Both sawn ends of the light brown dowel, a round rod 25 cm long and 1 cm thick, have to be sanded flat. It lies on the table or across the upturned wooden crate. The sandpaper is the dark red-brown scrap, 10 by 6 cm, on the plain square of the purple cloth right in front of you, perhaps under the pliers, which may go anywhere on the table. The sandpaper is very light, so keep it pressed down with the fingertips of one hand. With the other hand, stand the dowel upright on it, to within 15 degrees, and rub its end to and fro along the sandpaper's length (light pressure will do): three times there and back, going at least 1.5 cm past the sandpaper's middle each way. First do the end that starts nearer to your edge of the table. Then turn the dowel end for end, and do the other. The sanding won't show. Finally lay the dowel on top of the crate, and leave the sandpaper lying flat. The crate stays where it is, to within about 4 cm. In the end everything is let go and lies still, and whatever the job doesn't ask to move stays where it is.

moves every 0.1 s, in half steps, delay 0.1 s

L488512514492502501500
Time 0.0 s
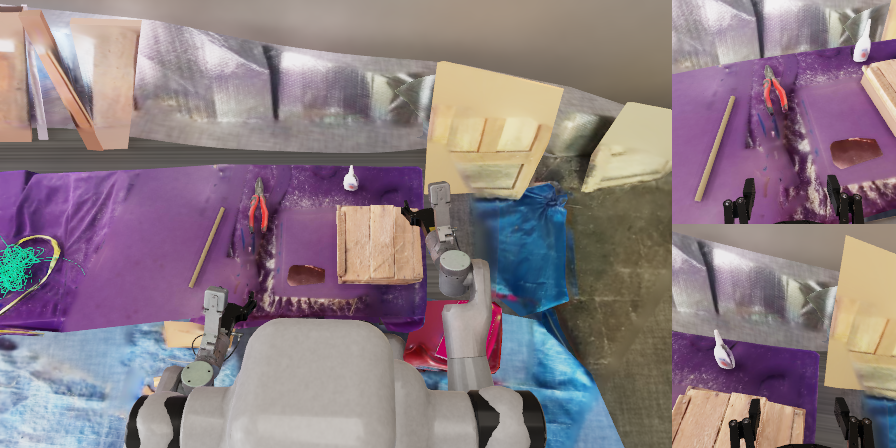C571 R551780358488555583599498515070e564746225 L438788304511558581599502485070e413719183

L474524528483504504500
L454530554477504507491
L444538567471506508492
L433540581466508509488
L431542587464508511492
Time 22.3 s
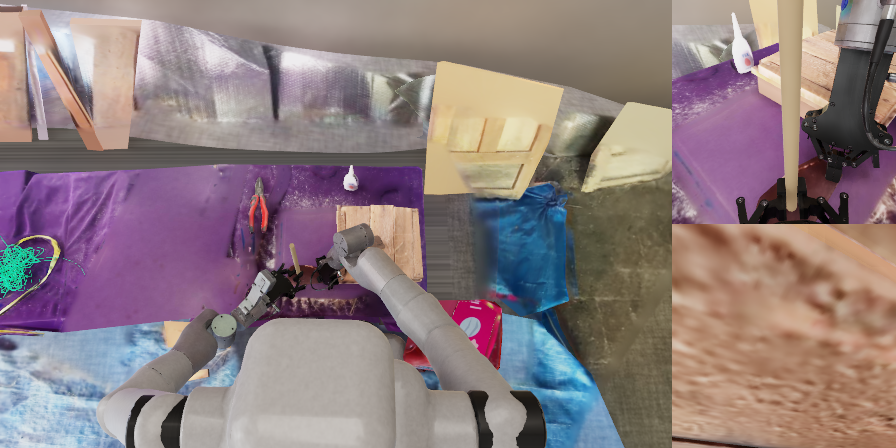C571 R487835320468593484545500411000e548739271 L473827326567536565571495430010e402742241

R505504497 L503502505
R505504497 L514502500
R505504497 L523502495
R505504497 L532502491
R505504497 L536502487
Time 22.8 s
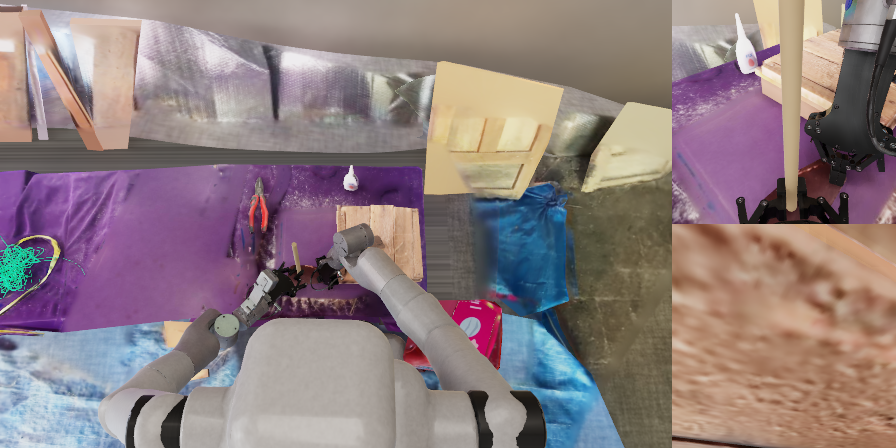C571 R487834320468593484545500411000e548739271 L474827327565536567573497432010e403742241

R505504497 L539502485
R505504497 L539502483
R505504497 L539502483
R505504497 L537502485
R505504497 L528502488e516508488
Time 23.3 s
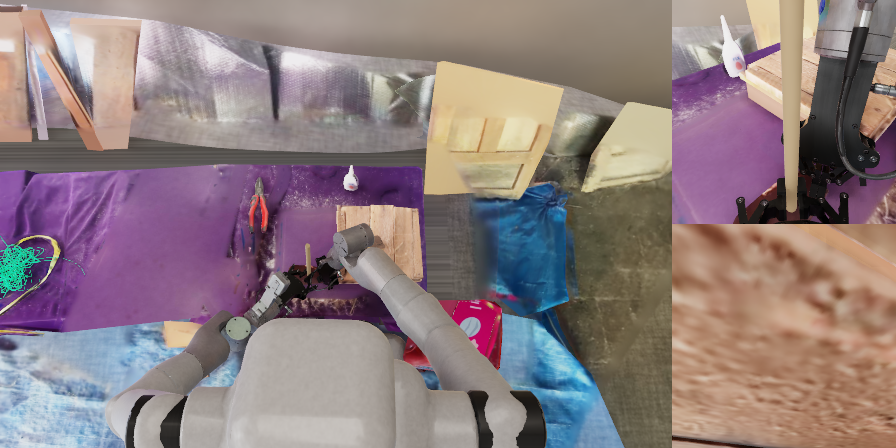C571 R487834320468593484545500411000e548739271 L482827325565536567573497431010e405743240

R505504497 L522502489e514508490
R505504497 L497502495
R505504497 L475502502
R505504497 L458502510
R505504497 L445502516
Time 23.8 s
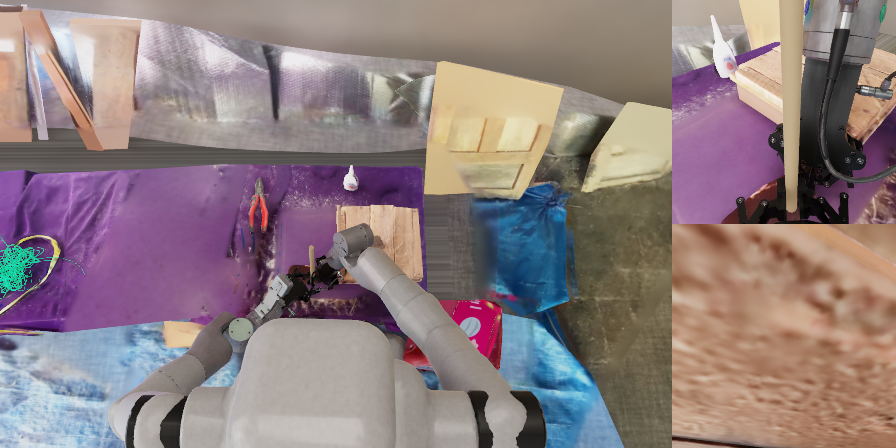C571 R487834320468593484545500411000e548739271 L482827324567536565571495430010e406744239

R505504497 L441502520
R505504497 L440502522
R505504497 L453502519
R505504497 L463502515
R505504497 L487502508
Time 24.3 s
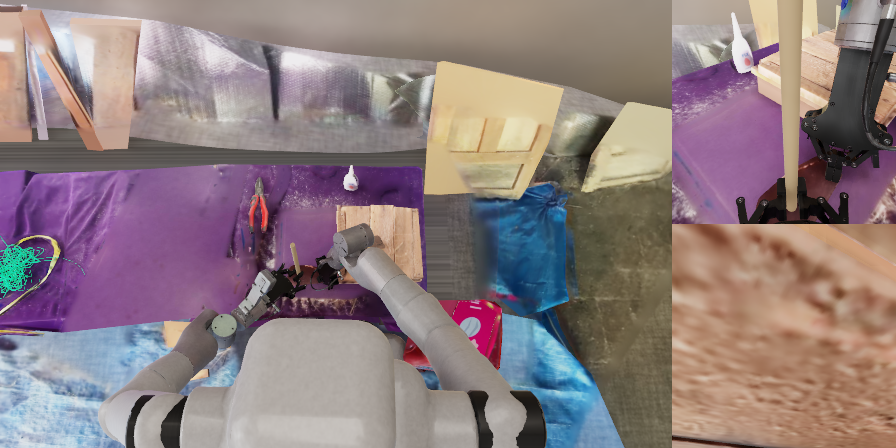C571 R487834320468593484545500411000e548739271 L473827326567536565571496430010e403742240

R505504497 L503502505
R505504497 L516502500
R505504497 L525502496
R505504497 L534502491
R505504497 L539502485
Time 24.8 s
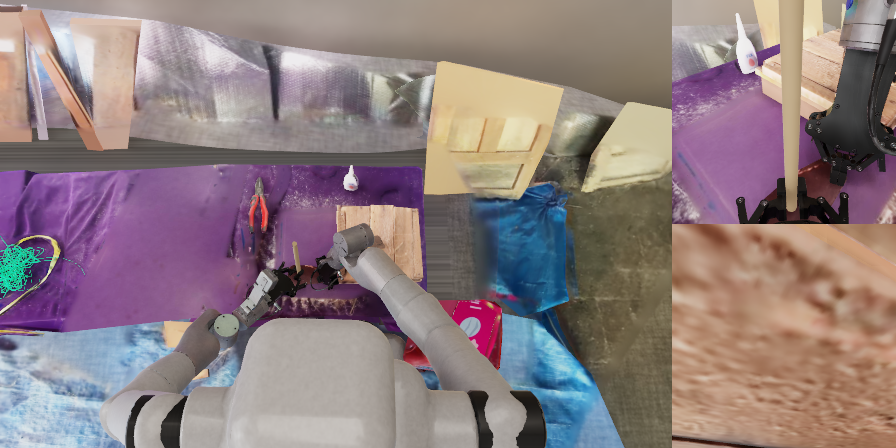C571 R487834320468593484545500411000e548739271 L475827327564536567573497432010e404743240

R505504497 L539502483
R505504497 L535502485
R505504497 L526502488
R505504497 L522502489
R505504497 L522502491
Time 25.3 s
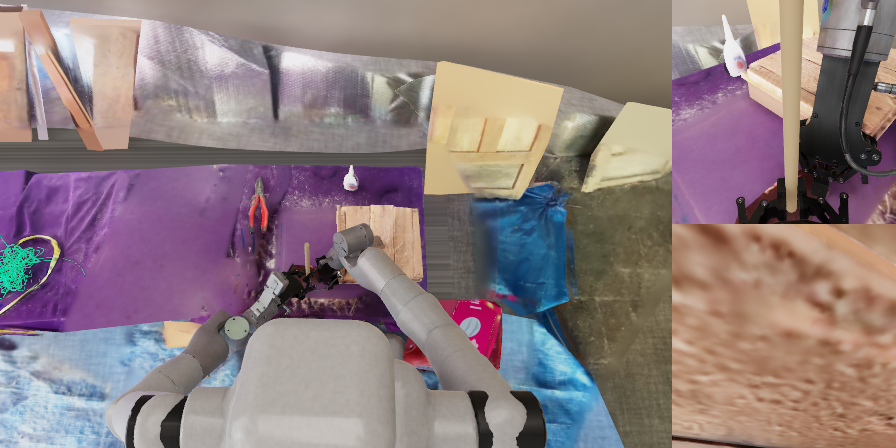C571 R487834320468593484545500411000e548739271 L480827325565536567573497431010e406744239

R505504497 L524502489
R505504497 L522502489
R505504497 L520502489
R505504497 L520502491
R505504497 L516502490
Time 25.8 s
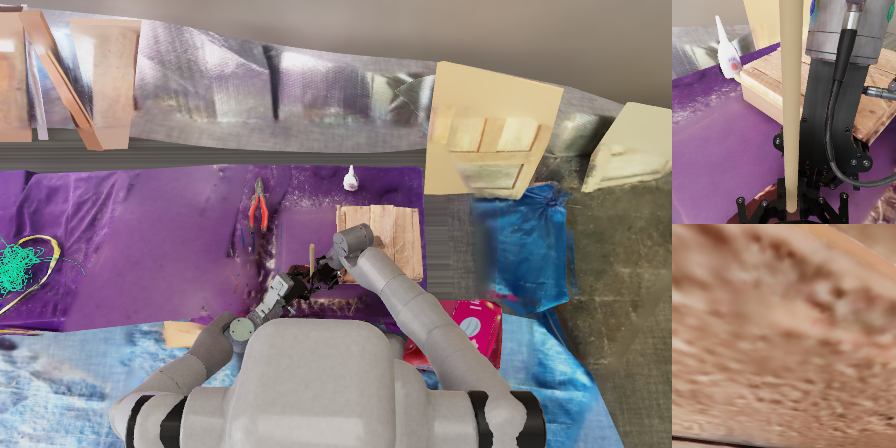C571 R487834320468593484545500411000e548739271 L483827324565536567573497431010e407744239

R505504497 L511502492
R505504497 L509502493
R505504497 L507502493
R505504497 L507502493
R505504497 L507502495
R505504497 L505502495
R505504497 L505502495
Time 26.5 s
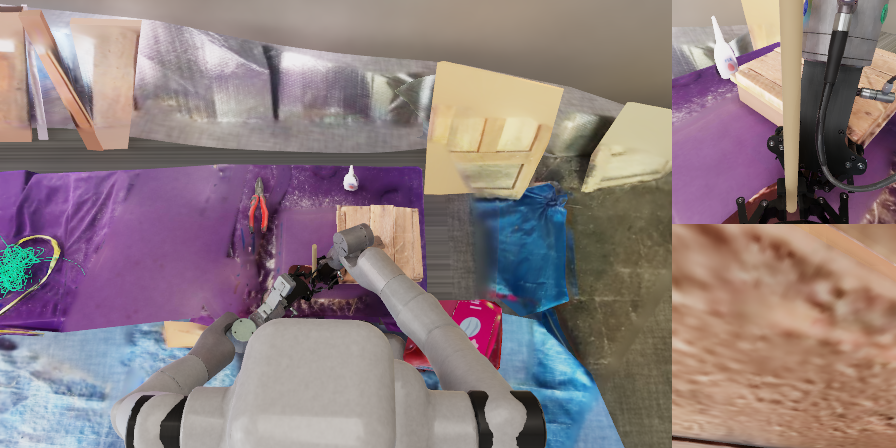C571 R487835320468593484545500411000e548739271 L484827324565536567573497431010e407744239

R505504497 L503502494
R505504497 L503502496
R505504497 L503502496
R505504497 L503502496
R505504497 L503502496
R505504497 L503502496
R505504497 L503502496
R505504497 L503502496
R505504497 L503502496
R505504497 L503502496
R504504499
R505504497
R505504497
R504504499
R504504499
R505504497
R505502497 L501504496
R504502499 L501506494
R504504499 L501506494
R505504497 L501506494
R505502497 L501504494
R504502499 L501504494
R504504499 L501504494
R505504497 L501506494
R505502497 L501506494
R504502499 L501504494
R504504499 L501504494
R505504497 L501504494
R505502497 L501506494
R504502499 L501506494
R504504499 L501504494
R505504497 L498502498505502497491
R505502497 L496500499509502491491
